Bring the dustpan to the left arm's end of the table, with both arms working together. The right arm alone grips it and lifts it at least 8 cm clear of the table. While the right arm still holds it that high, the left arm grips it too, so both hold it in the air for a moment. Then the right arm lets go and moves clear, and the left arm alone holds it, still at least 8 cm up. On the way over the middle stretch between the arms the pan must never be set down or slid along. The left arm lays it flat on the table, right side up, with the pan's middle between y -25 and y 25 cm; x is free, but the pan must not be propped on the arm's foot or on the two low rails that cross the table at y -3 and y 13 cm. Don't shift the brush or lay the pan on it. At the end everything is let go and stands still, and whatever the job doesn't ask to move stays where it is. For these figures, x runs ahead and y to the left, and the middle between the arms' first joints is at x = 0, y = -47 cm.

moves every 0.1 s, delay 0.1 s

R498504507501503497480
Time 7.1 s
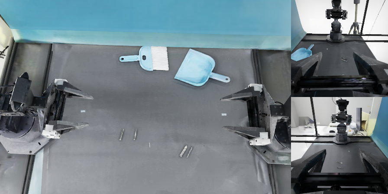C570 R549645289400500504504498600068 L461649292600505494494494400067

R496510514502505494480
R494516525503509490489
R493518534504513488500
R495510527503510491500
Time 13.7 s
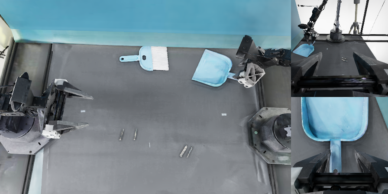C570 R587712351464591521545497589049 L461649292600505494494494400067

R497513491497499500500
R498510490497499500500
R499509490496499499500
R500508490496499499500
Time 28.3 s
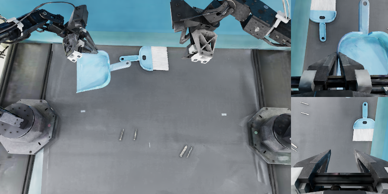C570 R526655341459591498495500600047 L453687360567574490503484401002

R500502501 L466530496
R499502500 L469532495
L477540495497500500498
L484543495497500500498
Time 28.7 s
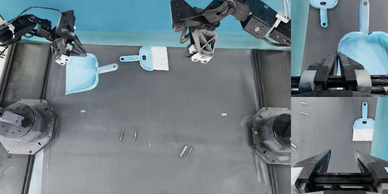C570 R526655341459591498495500600047 L442694360567574491502486401002

L489542494496500501498
L492533493496500501498
L495529493496500500498
L497527493496500500498
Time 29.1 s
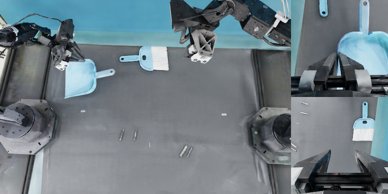C570 R526656342459591498495500600047 L439705361567574491502486401002

L497525493496500501498
L498522492496500501498
L498520491496500500498
L499518491496501500498
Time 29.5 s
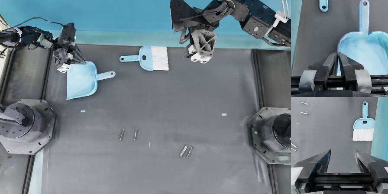C570 R526656342459591498495500600047 L439710361567574491502486401002

L498515491496500500498
L498514491496500501498
L498515491497501501498
L498516491497501500498
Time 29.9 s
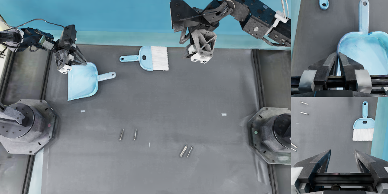C570 R526656342459591498495500600047 L439713361567574492503486401002

L498514490496501500498
L498511490496501501498
L498509490496501501498
L498509490496501501498
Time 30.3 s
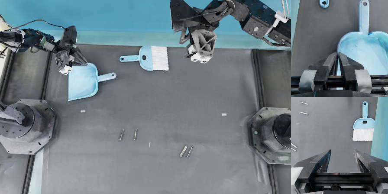C570 R526656342459591498495500600047 L439714361567574492503486401002

L498510490496501501498
L498509490496501501498
L498507491
L499504494
L500502497
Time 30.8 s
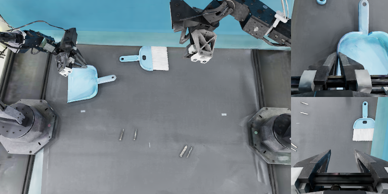C570 R526656342459591498495500600047 L438716360566574490503484401002

L500501498
L499501498
hold
L500501499500501500525
L500501499500501500525
L500499500501500500518
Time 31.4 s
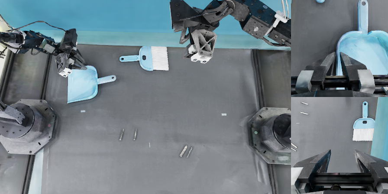C570 R526656342459591498495500600047 L438717359566574489502483402016

L501498502
L501499502
L501498502
L501498502
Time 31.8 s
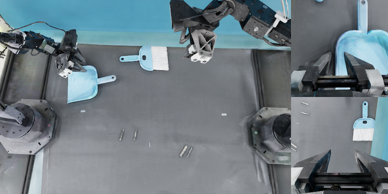C570 R526656342459591498495500600047 L438717359566574489503483402026

L495487502
L489475503
L483459503
L479449505
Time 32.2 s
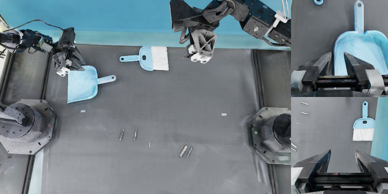C570 R526656342459591498495500600047 L436712358566574488502483402026

L482449507
L485452507
L491470506
L495485505
